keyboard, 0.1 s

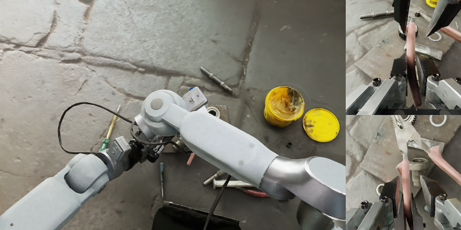R 28 1055 386, 15 96 23, 55 12 -83, 29. L -2 1074 374, 67 52 53, 61 2 -79, 12. Camera 1187, 0 93 37, 100 0 0

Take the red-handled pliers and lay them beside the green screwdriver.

R> d11 r10 s4 q1 L> x12
